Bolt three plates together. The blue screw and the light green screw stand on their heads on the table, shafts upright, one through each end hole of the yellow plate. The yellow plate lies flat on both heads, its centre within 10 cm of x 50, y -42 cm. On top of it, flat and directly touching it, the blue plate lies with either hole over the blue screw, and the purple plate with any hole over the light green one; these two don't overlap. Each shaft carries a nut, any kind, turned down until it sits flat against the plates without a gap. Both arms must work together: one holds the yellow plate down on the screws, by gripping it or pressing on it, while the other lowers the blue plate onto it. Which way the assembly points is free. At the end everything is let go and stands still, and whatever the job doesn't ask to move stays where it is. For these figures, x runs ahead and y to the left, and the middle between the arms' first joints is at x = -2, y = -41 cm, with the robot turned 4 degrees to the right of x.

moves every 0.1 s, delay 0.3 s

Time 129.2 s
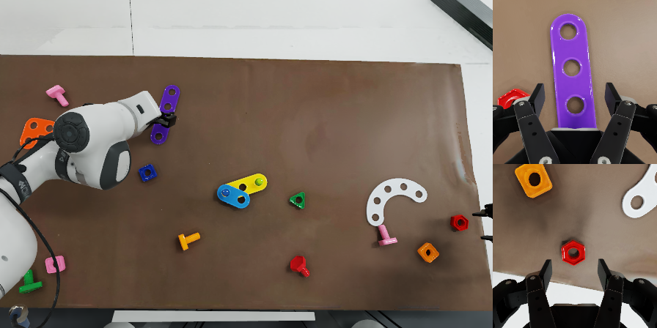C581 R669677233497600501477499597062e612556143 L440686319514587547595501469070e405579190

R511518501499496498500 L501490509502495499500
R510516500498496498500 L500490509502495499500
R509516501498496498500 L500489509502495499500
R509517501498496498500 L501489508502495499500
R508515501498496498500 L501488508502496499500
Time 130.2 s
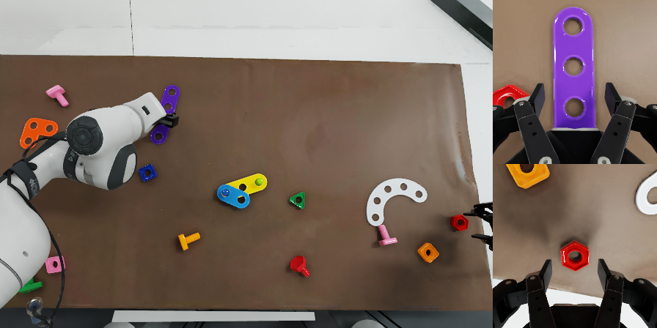C581 R670684233499600501476499597062e614556147 L440689320511588547597501475070e407580192

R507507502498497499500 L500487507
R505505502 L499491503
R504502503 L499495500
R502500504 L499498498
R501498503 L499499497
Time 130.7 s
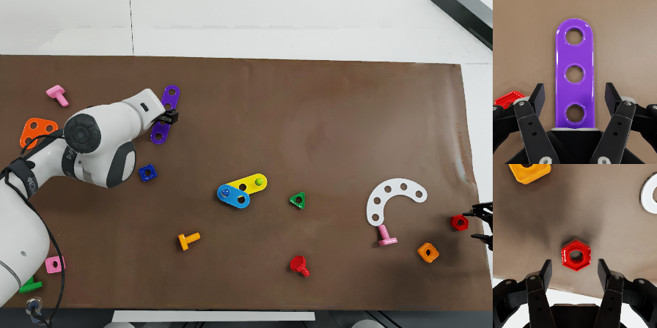C581 R671686232500600500474500597062e615557148 L440686322511586549597501476070e407580192

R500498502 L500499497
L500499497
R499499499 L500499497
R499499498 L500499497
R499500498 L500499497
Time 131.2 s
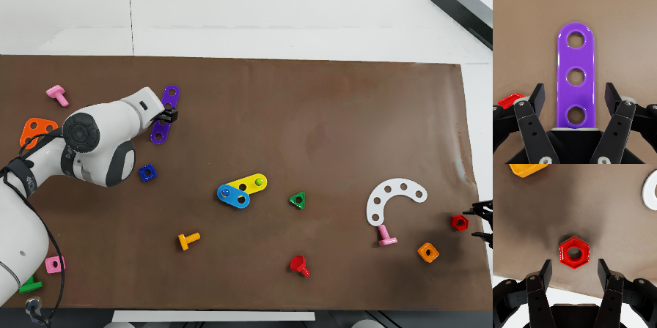C581 R672686234501600500473500596062e615557150 L440686322511586549597501477070e407580192

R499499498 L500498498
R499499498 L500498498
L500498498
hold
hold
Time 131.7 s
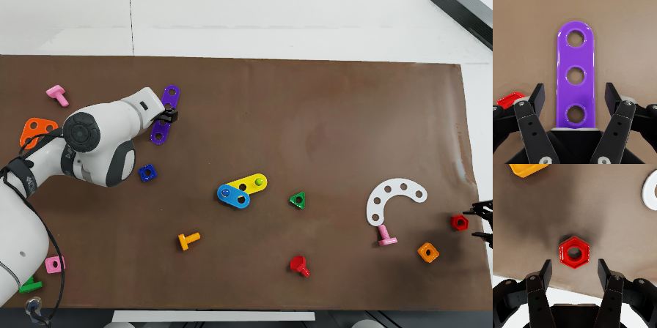C581 R672686234500600499473501596062e615557150 L440686322511587549597501477070e408580191

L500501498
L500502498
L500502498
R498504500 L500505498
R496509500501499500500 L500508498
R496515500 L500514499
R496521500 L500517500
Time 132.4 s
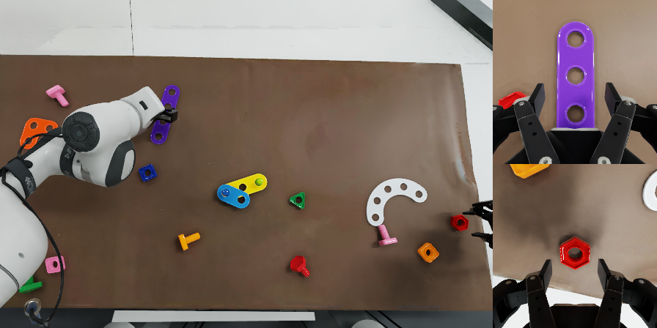C581 R672686233500600499473501596062e616557150 L440686322511587549597501477070e408579191

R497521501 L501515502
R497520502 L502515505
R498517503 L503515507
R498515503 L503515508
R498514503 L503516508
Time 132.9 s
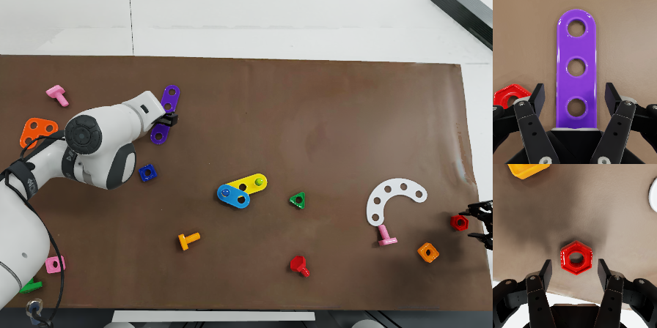C581 R671690233500600499473501596062e616557151 L439689320510588547597501477070e408580191

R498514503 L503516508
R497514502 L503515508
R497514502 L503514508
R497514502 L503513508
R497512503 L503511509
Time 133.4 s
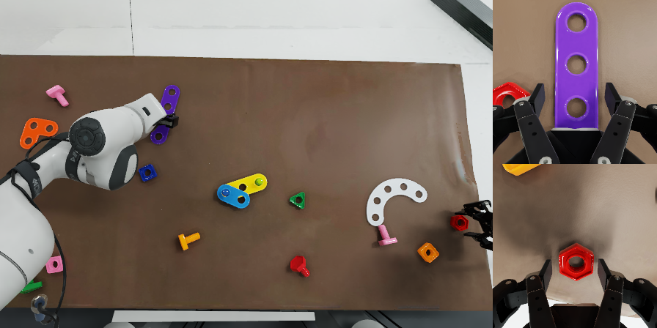C581 R672693233500600498473502596062e617558153 L439692320510588547597501477070e408581192

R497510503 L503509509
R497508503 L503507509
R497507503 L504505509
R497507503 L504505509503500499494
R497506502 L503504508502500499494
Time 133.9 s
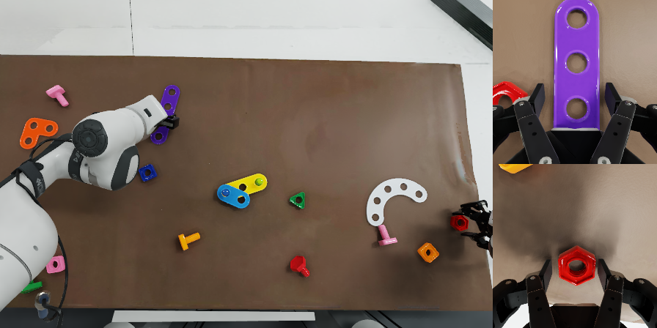C581 R672695233501600498473502596062e618558154 L439694320510588547597501477070e408581193

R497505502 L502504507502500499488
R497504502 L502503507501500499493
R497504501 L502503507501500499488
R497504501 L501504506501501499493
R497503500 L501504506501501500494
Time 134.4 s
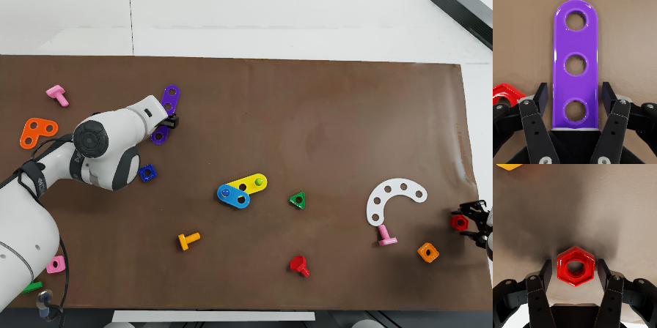C581 R672696233501600500472501596062e618559155 L439693320511587548597501478059e409582193

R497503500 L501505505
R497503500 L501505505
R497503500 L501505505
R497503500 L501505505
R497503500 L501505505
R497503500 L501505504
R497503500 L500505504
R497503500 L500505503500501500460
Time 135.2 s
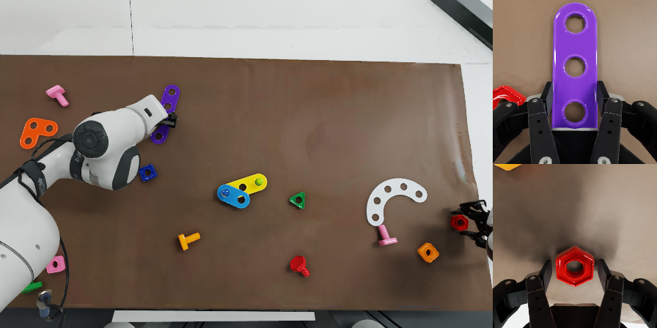C581 R672696233501600500472500596062e618559155 L440693321511587549597500478052e409582194

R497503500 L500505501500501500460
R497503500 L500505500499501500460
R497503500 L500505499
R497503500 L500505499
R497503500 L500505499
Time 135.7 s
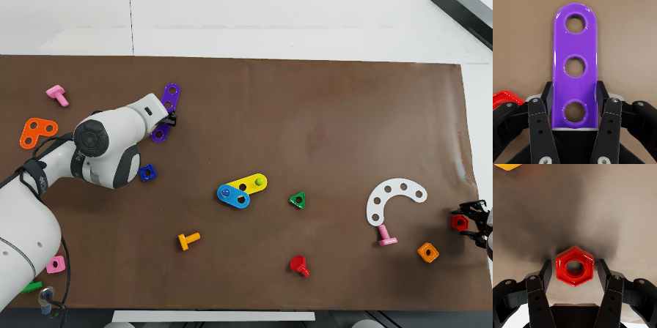C581 R672696233501600500472500596062e618559155 L440693322511586550597500477051e408582194

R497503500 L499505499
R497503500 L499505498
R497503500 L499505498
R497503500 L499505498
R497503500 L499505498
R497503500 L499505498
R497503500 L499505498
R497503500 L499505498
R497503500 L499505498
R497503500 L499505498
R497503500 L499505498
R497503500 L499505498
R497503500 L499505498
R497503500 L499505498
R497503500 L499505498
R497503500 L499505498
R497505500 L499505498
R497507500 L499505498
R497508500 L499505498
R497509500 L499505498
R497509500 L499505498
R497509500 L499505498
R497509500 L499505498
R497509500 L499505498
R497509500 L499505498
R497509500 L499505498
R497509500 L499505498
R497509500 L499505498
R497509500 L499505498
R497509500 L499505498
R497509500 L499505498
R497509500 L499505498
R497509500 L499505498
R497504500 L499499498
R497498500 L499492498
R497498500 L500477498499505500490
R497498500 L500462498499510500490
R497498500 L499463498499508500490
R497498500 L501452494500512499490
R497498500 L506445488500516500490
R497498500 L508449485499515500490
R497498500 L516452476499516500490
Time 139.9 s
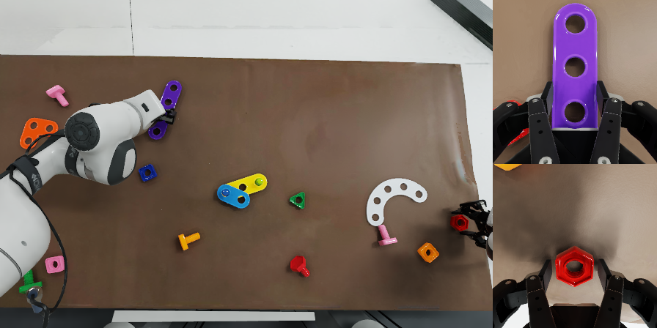C581 R672696233501600500472500596062e618559155 L440687324517586548594501466051e403581193

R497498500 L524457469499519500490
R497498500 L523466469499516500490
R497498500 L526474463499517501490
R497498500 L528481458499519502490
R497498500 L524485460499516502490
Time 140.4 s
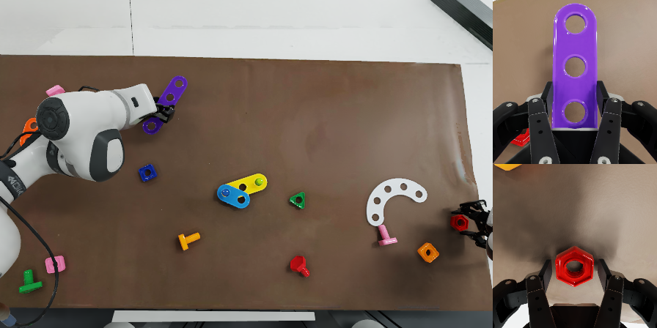C581 R672696233501600500472500596062e618559155 L447676321528586544585500447051e398579191

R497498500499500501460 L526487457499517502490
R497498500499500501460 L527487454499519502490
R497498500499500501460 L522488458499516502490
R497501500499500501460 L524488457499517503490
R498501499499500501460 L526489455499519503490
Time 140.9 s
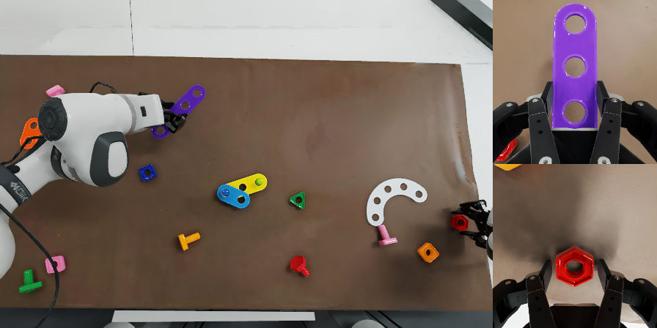C581 R672695234501600500472500596046e618558155 L459675312538585536569499428051e395577189

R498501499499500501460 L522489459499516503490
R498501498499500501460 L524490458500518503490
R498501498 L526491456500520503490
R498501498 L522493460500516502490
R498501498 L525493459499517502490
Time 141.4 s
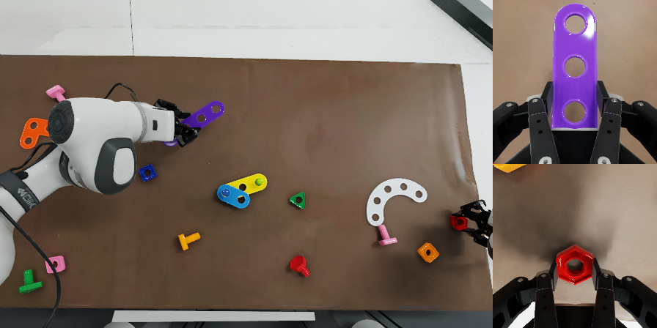C581 R671695234501600500472500596044e618558154 L469674304545585528553500415051e394576188

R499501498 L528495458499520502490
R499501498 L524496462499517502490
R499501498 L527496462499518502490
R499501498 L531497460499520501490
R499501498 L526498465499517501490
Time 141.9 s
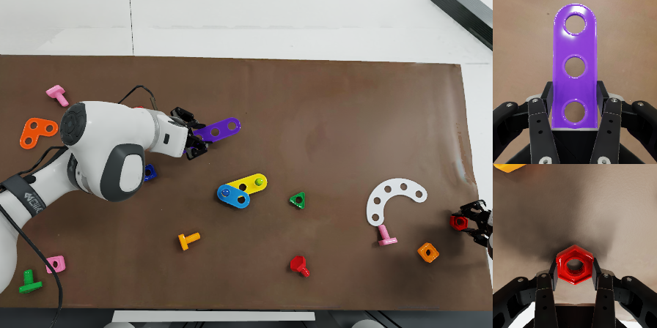C581 R671695234501600500472500596044e618558154 L479672294549586518533501405051e394576187

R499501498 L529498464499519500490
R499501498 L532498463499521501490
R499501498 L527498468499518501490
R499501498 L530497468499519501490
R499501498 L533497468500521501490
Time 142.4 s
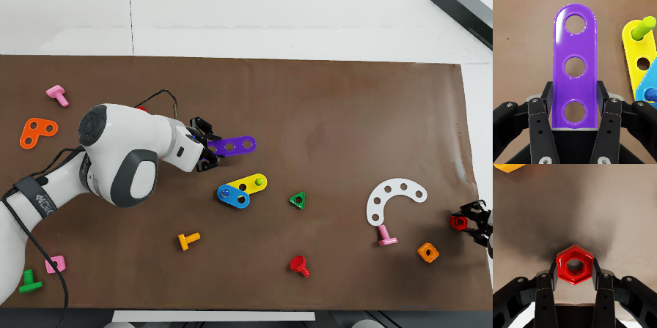C581 R671695234501600500472500596044e618558154 L490672283552586505509501400051e394576188

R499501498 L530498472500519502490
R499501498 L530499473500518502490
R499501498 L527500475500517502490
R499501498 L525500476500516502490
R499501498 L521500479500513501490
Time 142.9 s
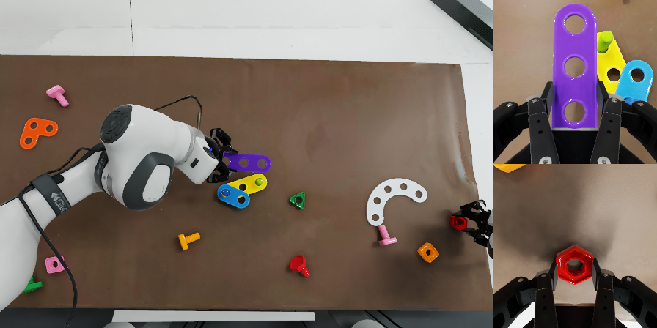C581 R671695234501600500472500596044e618558154 L500672275552585494488501401051e395578190

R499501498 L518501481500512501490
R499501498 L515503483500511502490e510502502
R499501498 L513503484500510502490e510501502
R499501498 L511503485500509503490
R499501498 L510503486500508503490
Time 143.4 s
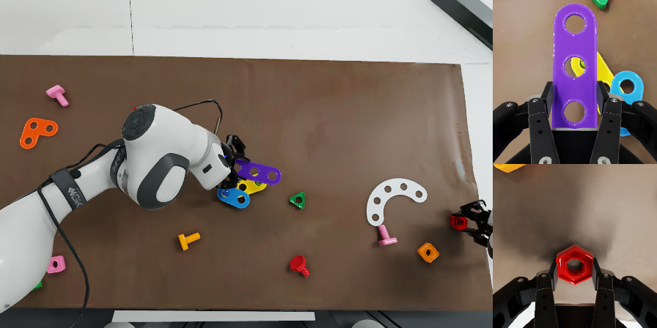C581 R671695234501600500472500596044e618558154 L506674270552585488475501403051e397581193

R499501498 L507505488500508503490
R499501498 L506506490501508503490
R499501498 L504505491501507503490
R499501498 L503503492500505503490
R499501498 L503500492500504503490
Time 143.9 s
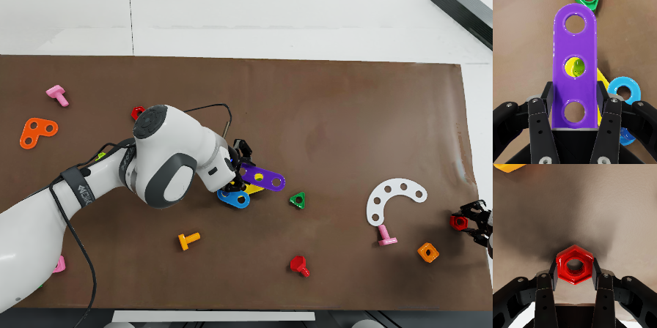C581 R671695234501600500472500596044e618558154 L508676268551585484469501405051e398583195

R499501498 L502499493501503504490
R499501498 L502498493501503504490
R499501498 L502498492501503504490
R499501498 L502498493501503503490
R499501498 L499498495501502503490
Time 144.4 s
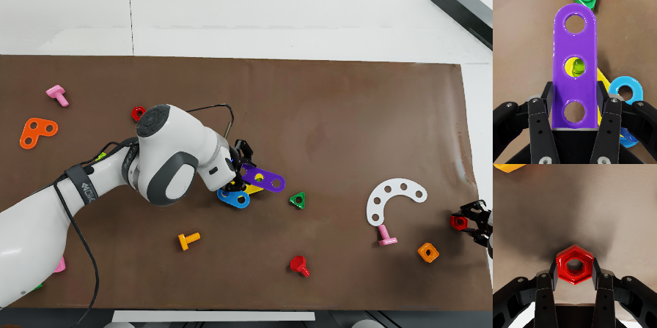C581 R671695234501600500472500596044e618558154 L509677267551585483467501406051e399584196

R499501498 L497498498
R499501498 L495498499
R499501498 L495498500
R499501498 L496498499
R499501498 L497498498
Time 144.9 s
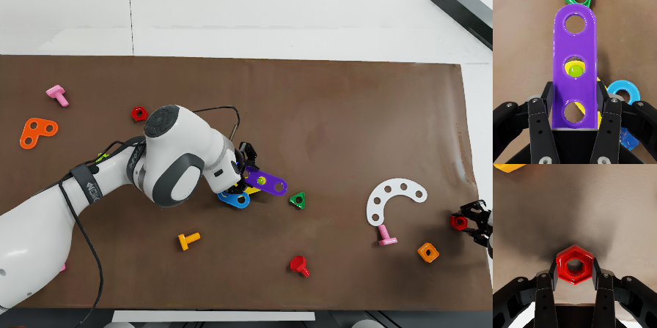C581 R671695234501600500472500596044e618558154 L510677266549585482464500407051e400584196

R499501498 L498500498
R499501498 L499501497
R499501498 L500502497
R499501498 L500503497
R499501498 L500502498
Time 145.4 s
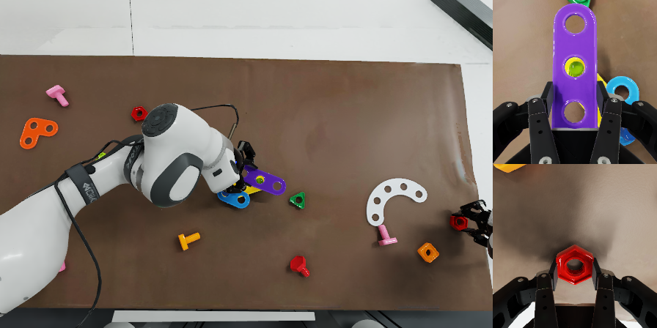C581 R671695234501600500472500596044e618558154 L509676267548586483464501407051e400583195

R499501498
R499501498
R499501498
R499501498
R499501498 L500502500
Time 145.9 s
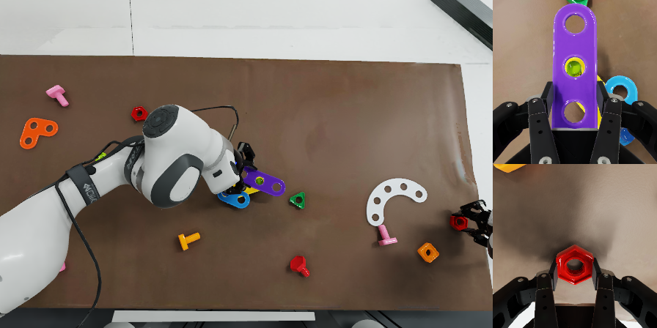C581 R671695234501600500472500596044e618558154 L509677266547586482464500407051e400583195

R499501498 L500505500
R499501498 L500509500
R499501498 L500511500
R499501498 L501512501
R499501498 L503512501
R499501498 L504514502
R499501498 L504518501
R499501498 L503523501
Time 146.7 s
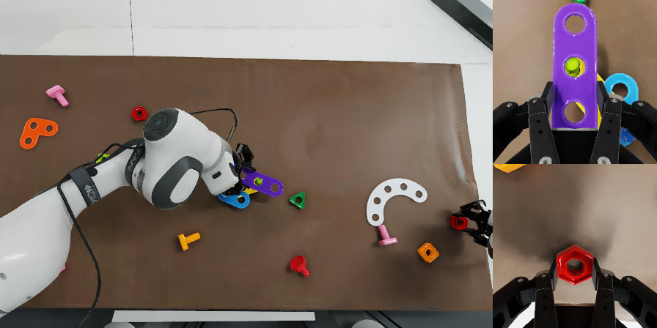C581 R671695234501600500472500596044e618558154 L508679266547587482465500406051e400583195

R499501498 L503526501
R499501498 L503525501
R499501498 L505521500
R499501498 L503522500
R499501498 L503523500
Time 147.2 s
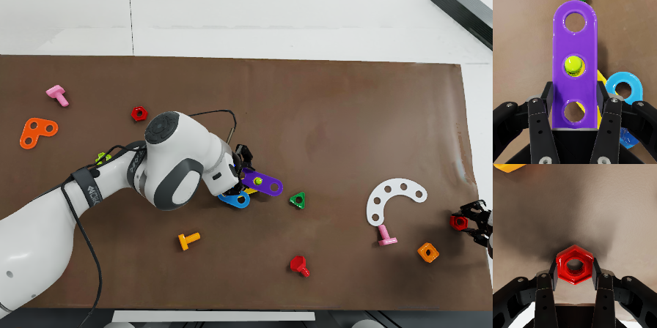C581 R671695234501600500472500596044e618558154 L508682266547587484466501406051e401583195

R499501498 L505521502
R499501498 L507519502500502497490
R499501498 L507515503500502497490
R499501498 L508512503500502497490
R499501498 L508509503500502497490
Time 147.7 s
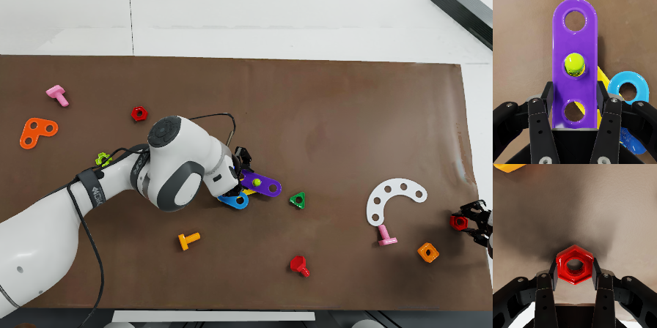C581 R671695234501600500472500596044e618558154 L507686265546587483467500406051e401584196

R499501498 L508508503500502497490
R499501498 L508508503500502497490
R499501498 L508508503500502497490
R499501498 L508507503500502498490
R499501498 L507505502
